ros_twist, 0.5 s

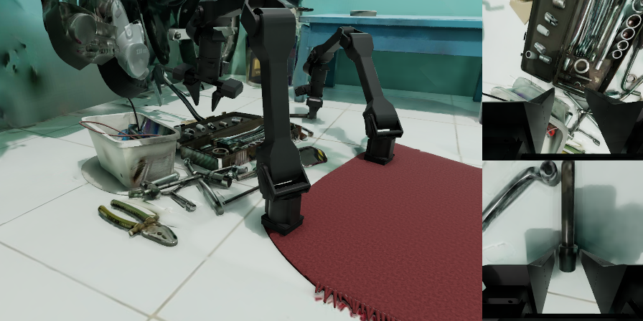R 391 -469 15, 9 4 -99, 54 -84 2, 40. L 368 114 169, 27 -8 -96, -90 -37 -22, 47. Camera -348 712 409, 64 -66 -40, -72 -70 0

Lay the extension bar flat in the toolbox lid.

right_twist: {linear: {x: -0.001, y: -0.001, z: 0.010}, angular: {x: 0.00, y: -0.01, z: 0.01}}
right_gripper: {position: 0.000}
left_twist: {linear: {x: 0.000, y: 0.000, z: 0.000}, angular: {x: 0.00, y: 0.00, z: 0.00}}
left_gripper: {position: 0.048}
